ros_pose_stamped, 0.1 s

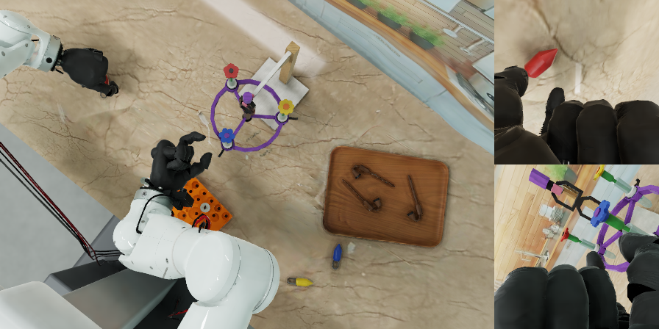R 425 40 186, 82 -50 -28, -52 -85 0, 26, tips -28 -116 187, -10 -154 199, -24 -119 109, -11 -114 98, 0 -120 88. L 404 358 37, 1 -1 -100, 57 -82 1, 30, tips -44 133 200, -34 165 195, -32 128 106, -16 126 95, -5 130 83. Camera 352 -123 1292, 9 6 -99, 61 -79 0
right_pose: {position: {x: 0.4246, y: 0.0402, z: 0.1862}, orientation: {x: 0.769, y: -0.217, z: 0.579, w: 0.164}}
right_gripper: {position: 0.0260}
right_thumb: {thumb_x: -0.0285, thumb_y: -0.1160, thumb_z: 0.1871}
right_index: {index_x: -0.0102, index_y: -0.1540, index_z: 0.1989}
right_middle: {middle_x: -0.0241, middle_y: -0.1191, middle_z: 0.1085}
right_ring: {ring_x: -0.0112, ring_y: -0.1136, ring_z: 0.0984}
right_little: {little_x: 0.0000, little_y: -0.1203, little_z: 0.0883}
left_pose: {position: {x: 0.4043, y: 0.3582, z: 0.0365}, orientation: {x: 0.955, y: 0.296, z: 0.002, w: 0.004}}
left_gripper: {position: 0.0303}
left_thumb: {thumb_x: -0.0442, thumb_y: 0.1331, thumb_z: 0.2003}
left_index: {index_x: -0.0343, index_y: 0.1648, index_z: 0.1949}
left_middle: {middle_x: -0.0321, middle_y: 0.1281, middle_z: 0.1056}
left_ring: {ring_x: -0.0158, ring_y: 0.1260, ring_z: 0.0950}
left_little: {little_x: -0.0052, little_y: 0.1303, little_z: 0.0831}

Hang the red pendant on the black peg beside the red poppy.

right_gripper: {position: 0.0282}
right_thumb: {thumb_x: -0.0278, thumb_y: -0.1165, thumb_z: 0.1870}
left_pose: {position: {x: 0.4060, y: 0.3598, z: 0.0241}, orientation: {x: 0.956, y: 0.294, z: 0.001, w: 0.003}}
left_gripper: {position: 0.0328}
left_thumb: {thumb_x: -0.0441, thumb_y: 0.1332, thumb_z: 0.2003}
left_index: {index_x: -0.0342, index_y: 0.1647, index_z: 0.1948}
